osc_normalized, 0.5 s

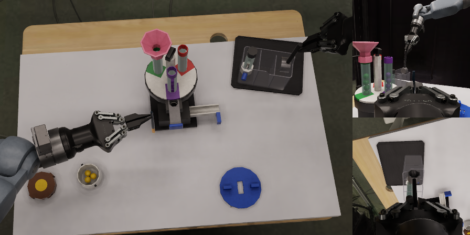R 643 -277 197, 13 55 -82, -97 23 -1, 9. L 505 84 179, 28 -95 -10, -96 -29 1, 5. Camera 175 44 1147, 32 -2 -95, -7 -100 0

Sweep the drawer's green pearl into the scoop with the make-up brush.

[0.001, -0.001, -0.288, 0.000, 0.000, 0.000, 1.00, 0.000, 0.000, 0.000, 0.000, 0.000, 0.000, 1.00]
